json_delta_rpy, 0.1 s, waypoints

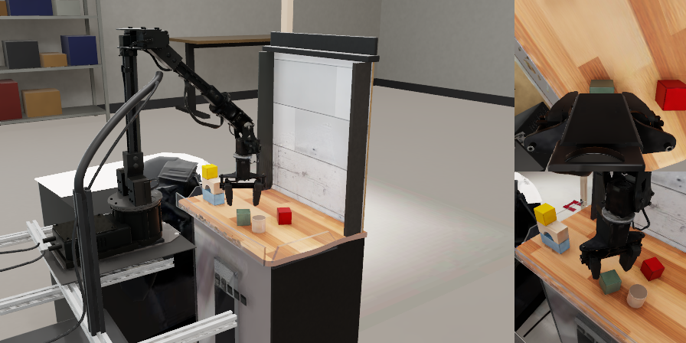R 235 -15 56, -2 1 -100, 86 -50 -2, 49. Camera -335 -896 445, 54 79 -30, 82 -57 0

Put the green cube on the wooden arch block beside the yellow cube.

{"arm": {"position": {"x": -2.0, "y": -3.0, "z": -7.7}, "rotation": {"roll": -0.1, "pitch": 0.2, "yaw": 0.0}, "grip": 0.88}}
